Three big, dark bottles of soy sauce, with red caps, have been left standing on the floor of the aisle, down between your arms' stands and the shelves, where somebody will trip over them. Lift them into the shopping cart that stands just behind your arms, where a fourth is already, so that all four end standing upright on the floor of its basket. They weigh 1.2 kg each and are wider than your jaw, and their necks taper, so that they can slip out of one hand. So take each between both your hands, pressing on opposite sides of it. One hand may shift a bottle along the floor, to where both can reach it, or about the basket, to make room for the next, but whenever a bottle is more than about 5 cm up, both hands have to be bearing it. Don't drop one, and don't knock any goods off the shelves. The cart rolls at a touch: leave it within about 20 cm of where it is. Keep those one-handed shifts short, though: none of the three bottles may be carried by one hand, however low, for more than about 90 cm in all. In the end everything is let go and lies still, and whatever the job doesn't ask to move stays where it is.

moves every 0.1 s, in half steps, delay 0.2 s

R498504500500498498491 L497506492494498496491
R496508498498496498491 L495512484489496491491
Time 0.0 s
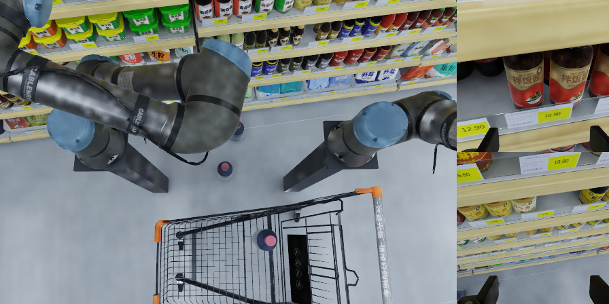C577 R617655412501589546600499499088 L387653410499554584600503500088

R490520495498488494491 L488524461473492482491
R484528495497484492500 L485534447466488476500
R478540493497478490500 L481544427456486469500
R476542492497476488500 L479552418454484465500
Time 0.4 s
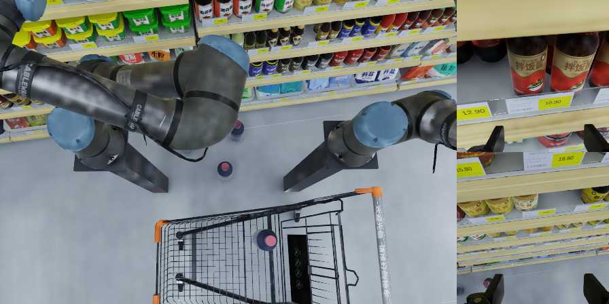C577 R616657411501589546600497503079 L387656406500562578600495503079

R473552488495470486500 L480558409450482465500
R469558488495466484500 L482564405450480467500
R463570486493460482500 L488572401448478473500
R459578485493454480500 L494580401448478475500
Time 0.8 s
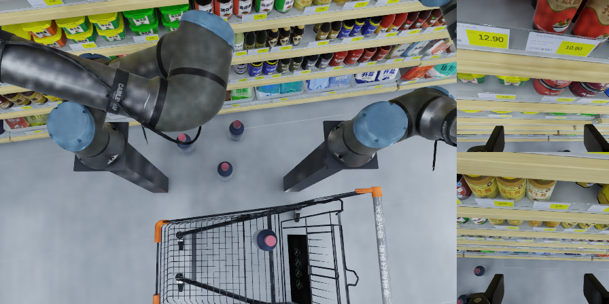C577 R612666409501590543597489520079 L383666390509581557596477517079

R451588483491448477500 L508590410447478481500
R447594481491446477500 L517598417449478485500
R445600478490444475500 L530600434454480491500
R445600478490442475500 L536600446458482495500
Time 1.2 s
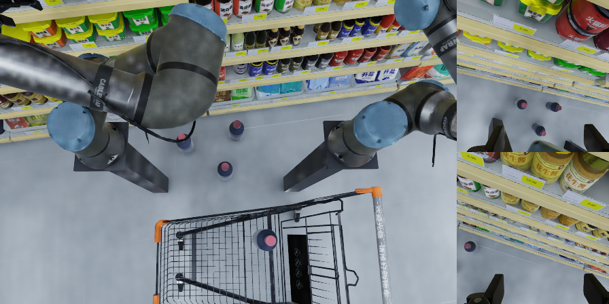C577 R604681406501592539585479548079 L383681373516594530588473539079

R445602476490442475500 L545600463464488502500
R443602476489442477500 L550600469468490506500
R444604474489442477500 L557600480472492506500
R444604472489442477500 L561598484475494508500
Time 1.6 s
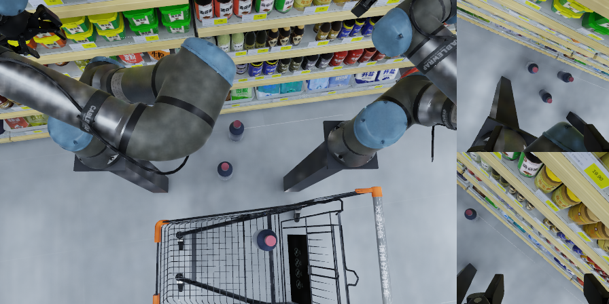C577 R594699402502594533559472576079 L390699364516599506583483554079

R442606470490442475500 L565600490477496509500
R442606470490442475500 L565602492479498511500
R442608468490442475500 L568604496481498509500
R442608466489444477500 L570602499485500509500
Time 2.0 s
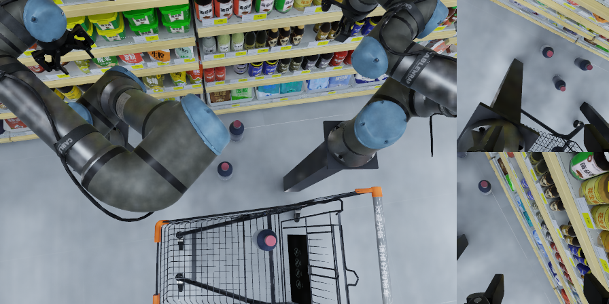C577 R583720396506596527518472594079 L403719361510599490581498559079

R440610462490444475500 L574604499487500509500
R438612460490442475500 L574604501487502509500
R439614456490442473500 L576606499489502509500
R439616454490442475500 L578606501489502509500
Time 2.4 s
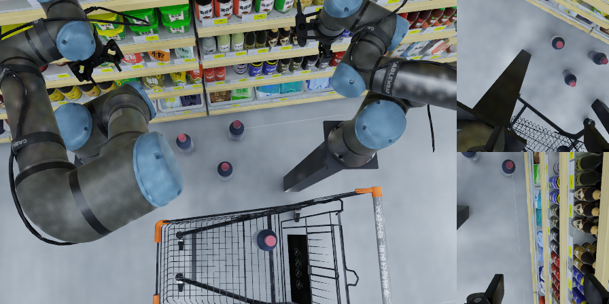C577 R572740389511596524480479596079 L416738361504598481581508558079

R437618450490444473500 L580610499491502509500
R437622448492442473500 L582612499491502507500
R436624444492444473500 L580614495493502508500
R438626442494444476500 L580612495494502506500
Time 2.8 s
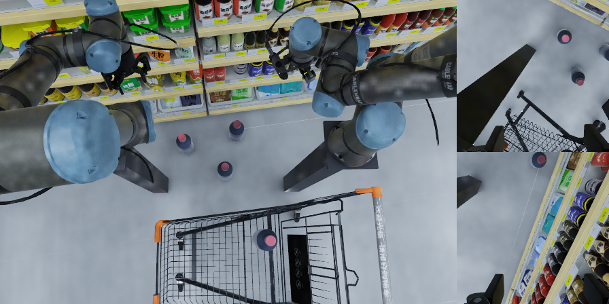C577 R561761381518596523445491583079 L430757361498597476581516557079

R440628442493448478500 L577612493496504506500
R444630440495448478500 L577612493496504506500
R446630442495452480500 L573612493498502506500
R444630440497452484500 L573612493498500506500
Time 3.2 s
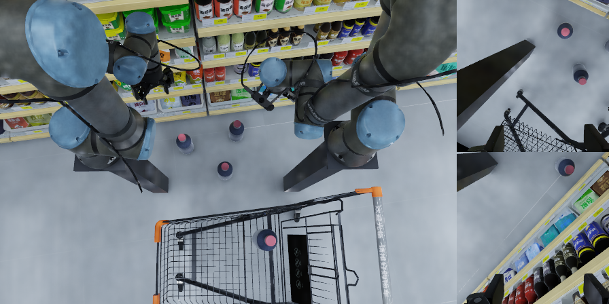C577 R550784370524593526420504560079 L444778360494596473581520554079

R448634442497454486500 L569612490
R450634443499454488500 L569612490500502504500
R453636447499456492500 L567614488
R455638447500456494500 L567616488500502504500
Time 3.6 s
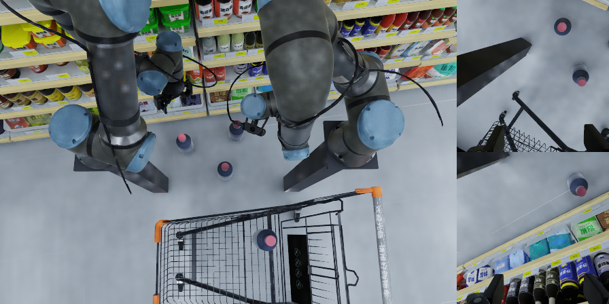C577 R542805361525592531408512537079 L455795359491596472581523554079

R459640449500458498500 L565620486
R461642449500458498500 L565622486502502504500
R465644456496458504500 L565628482
R467646460496458504500 L565632482504502502500
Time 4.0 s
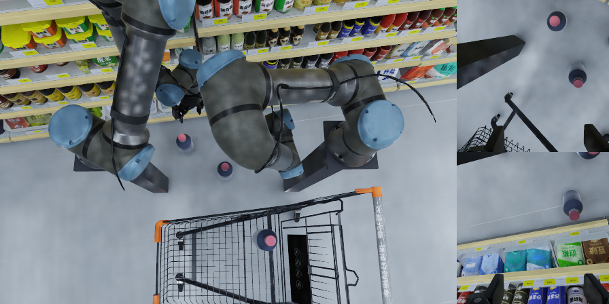C577 R534830352518591537402515511079 L467816357489596473581525553079

R466644468491460507500 L563638482
R464640472491464507500 L561642482506500498500
R463636480488466507500 L555646482
R463634482488470507500 L553646483506500496500
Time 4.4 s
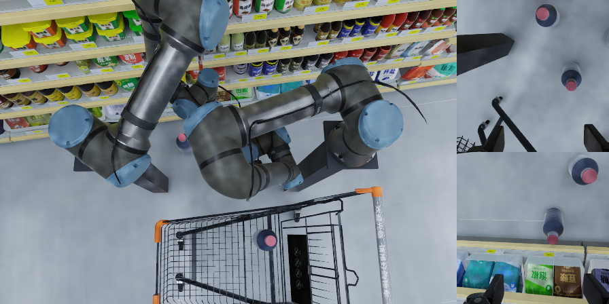C577 R527856345506593537402512485079 L479840354488596475581524553079

R463632486486472505500 L547646485504500494500
R463630486486474505500 L545648485505498492500
R461628483488474505500 L539650488503496490500
R459626481488474505500 L537652492503496488500
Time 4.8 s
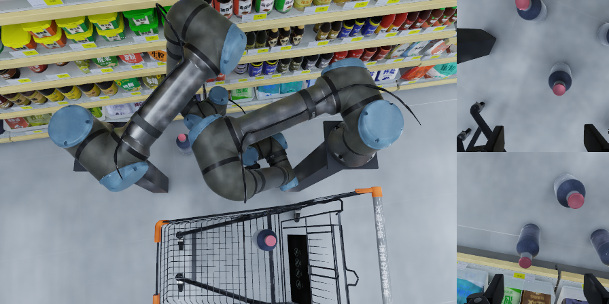C577 R520880342496596529406506466079 L488866351491597478582520554079

R457628477492476503500 L528652498503496486500
R456628475492476503500 L524654502501496484500
R460624469496478502500 L511646509497492480500
R462618465498478502500 L505638514493490478500
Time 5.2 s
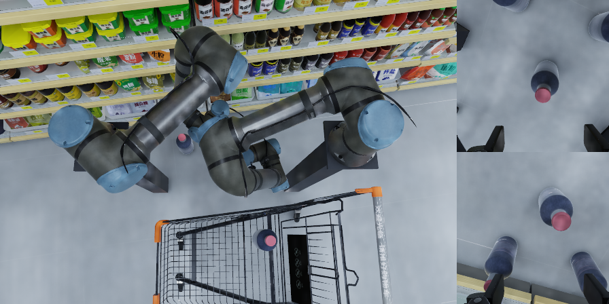C577 R512903338489597521413500452079 L495894350499598480582513557079

R470598464502482502500 L495612518491490477500
R478584467506484502500 L491592519491492479500
R488556475506490500500 L487560517493494484500
R489542479506492500500 L491544513495494488500
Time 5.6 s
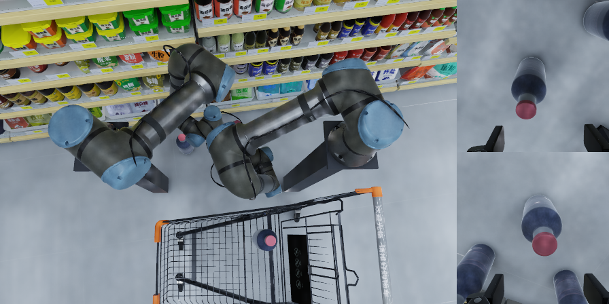C577 R506923332485597518419498441079 L496917353513596477579504561079

R497518490 L496520506496498496500
R498508496 L498510502
hold
hold
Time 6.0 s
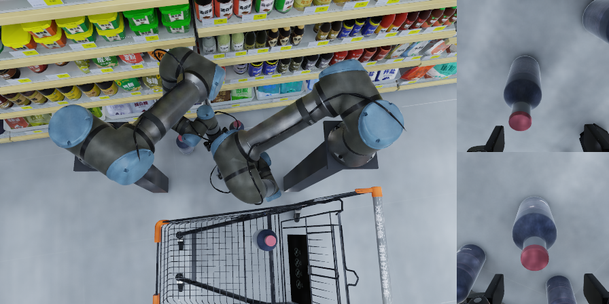C577 R504930329483596520422500437079 L494924355520594474578501563079

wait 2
R495516508
R493532516
R488566525
R488586531
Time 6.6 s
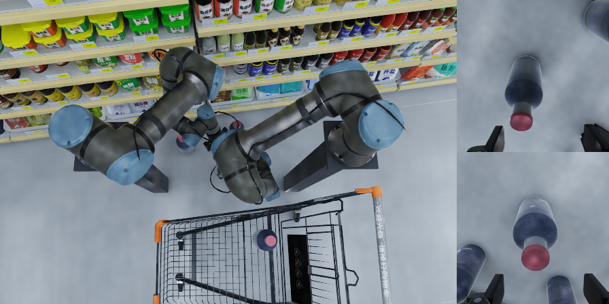C577 R503931329483596520422500437079 L494924355520595474578501563079

R490592525
R495582518
R502558506
R502542504
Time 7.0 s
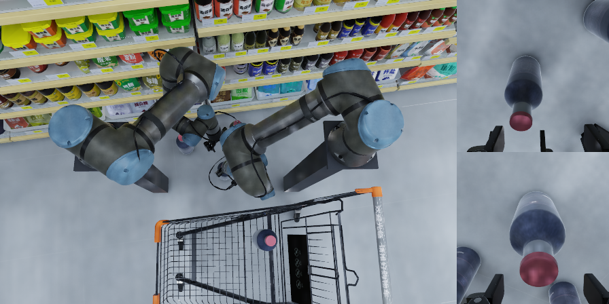C577 R501945334483596521422500437079 L494924355520595474578501563079

R504520500
R502510500
hold
hold
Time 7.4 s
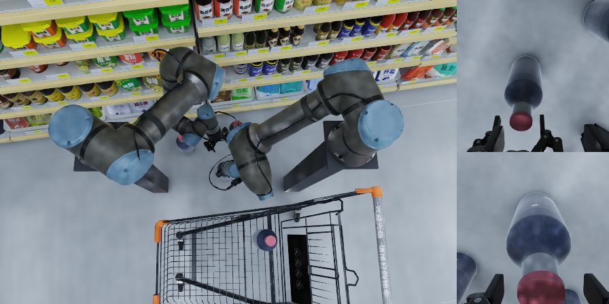C577 R501952335483596521422500437079 L494924355520595474578501563079

hold
R502502500500500500460
R500500500500500500460
R500500500500500500460
R498500500500500500466
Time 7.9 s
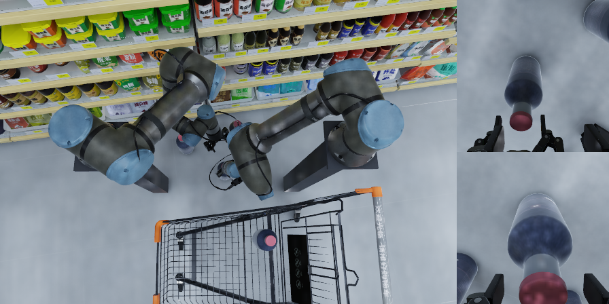C577 R501952335483596521422500437071 L494924355520595474578501563079

R498500500500500500475
R498500500500500500475
R498500500500500500475
hold
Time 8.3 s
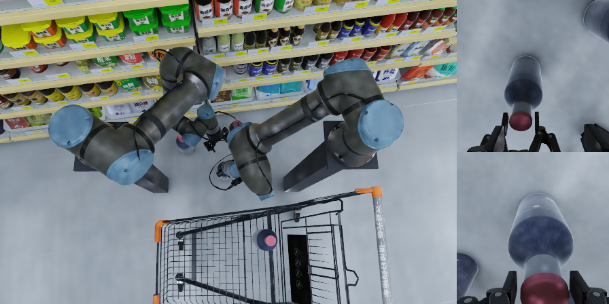C577 R501952335483596521422500437055 L494924355520595474578501563079

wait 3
R500486502
R500474502
R503466522
R498468536
R503484552
R503498552
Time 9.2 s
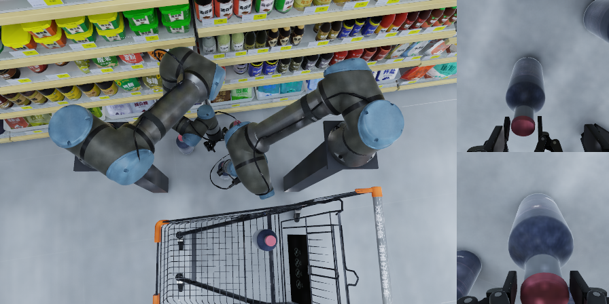C577 R503948338484597521422500437055 L494924355520595474578501563079

R501510540
R504514528
R501510512
R500504506
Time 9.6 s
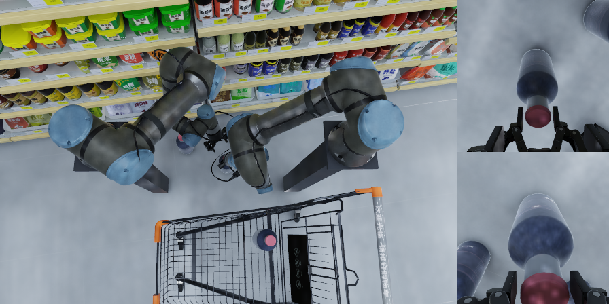C577 R503948345484596521422500437055 L494924355520595474578501563079

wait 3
R498504500
R498508500
R498512500
R500510500
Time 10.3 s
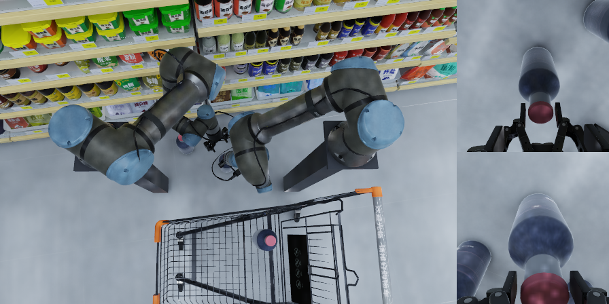C577 R504950347483596520422500437055 L494924355520595474578501563079

R500506500500500500524
R500502500500500500524
R500500500500500500524
R500498500500500500518
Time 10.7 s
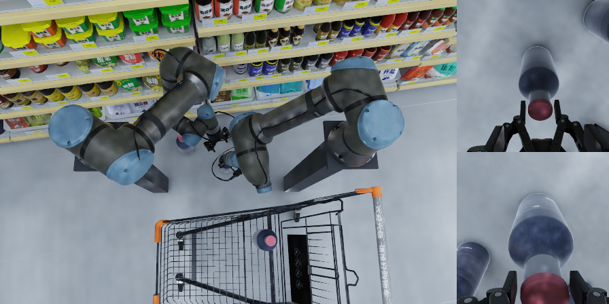C577 R504951347483596520422500437058 L494924355520595474578501563079

R507500492500500500505 L500518500
R513502485 L498536500
R520510469504500504500 L498578496
R532516464506500504500 L497606492
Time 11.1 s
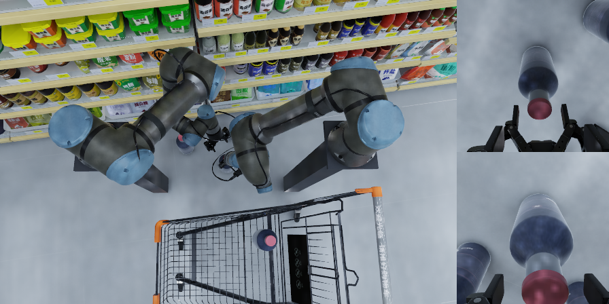C577 R504951346483596520422500437079 L495925356520595474578501563079

R535534460508500505500 L498636494
R532544464506500504500 L497644492
R526560472 L497638492
R521564481504500502500 L497628490
